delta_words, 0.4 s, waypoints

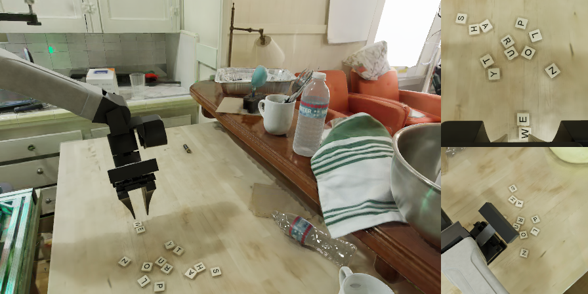R -176 444 504, 27 88 -40, -89 7 -45, 27. Camera 482, 2 46 89, 100 -4 0

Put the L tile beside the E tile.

R right 18 up 24 near 5 tipaway 7 ccw 4 tipleft 4 open 1
